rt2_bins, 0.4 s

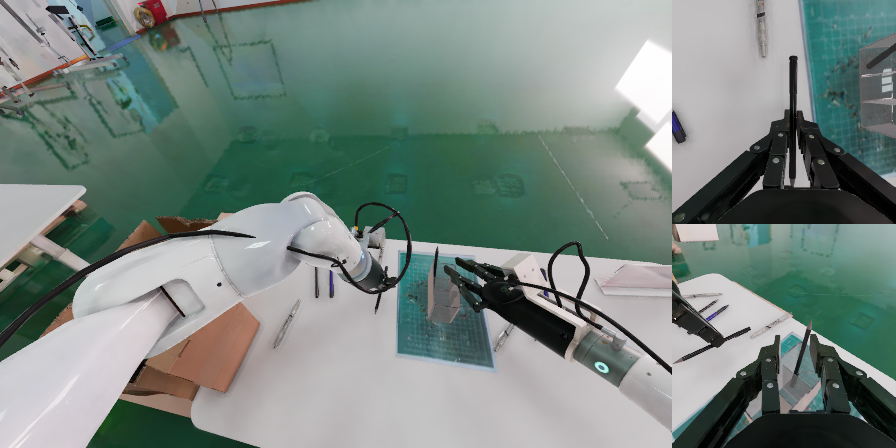R 566 -99 171, 66 66 -35, 72 -70 3, 31. L 533 62 78, 32 -18 -93, -6 -98 17, 8. Camera 215 21 707, 61 26 -75, 25 -96 -12

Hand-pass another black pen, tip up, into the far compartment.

0 93 138 158 123 81 153 170 117 116 176 101 162 157 255
